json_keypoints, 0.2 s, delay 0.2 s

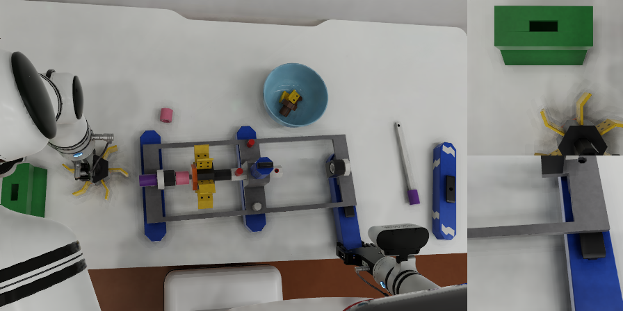R 147 -216 22, 33 2 -94, 6 -100 0, 44. L 326 330 113, 0 2 -100, 100 0 0, 36. Camera 153 197 892, 23 -17 -96, -5 -98 17
{"right": {"points": [107.7, -218.9, 135.5, 145.4, -184.3, 22.3, 149.0, -248.2, 22.1]}, "left": {"points": [325.8, 328.4, 232.6, 353.4, 330.4, 112.6, 297.8, 330.5, 112.6]}}

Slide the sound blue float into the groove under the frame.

{"right": {"points": [118.9, -219.0, 135.7, 157.1, -207.0, 22.2, 158.3, -227.0, 22.3]}, "left": {"points": [325.8, 328.3, 232.5, 353.4, 330.3, 112.5, 297.8, 330.4, 112.6]}}
